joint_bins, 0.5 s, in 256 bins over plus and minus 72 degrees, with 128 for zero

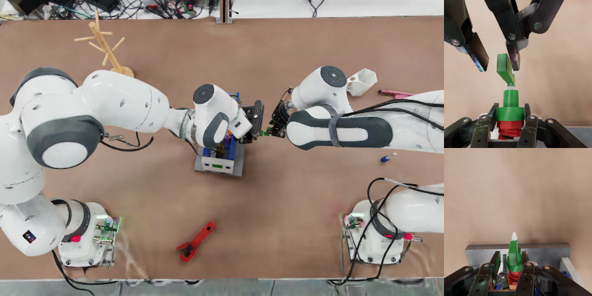R joints 8 -9 41 -150 30 156 123, 311 -158 162, 5 26 -96, -99 16 -1, 32. L joints -46 32 -20 -116 -32 174 74, 318 -103 98, 3 -52 -85, -98 17 -14, 39. Camera -86 22 1039, 34 0 -94, -1 -100 0

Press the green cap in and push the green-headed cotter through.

131 117 122 128 129 116 127 97 127 128 129 128 128 128 127 0
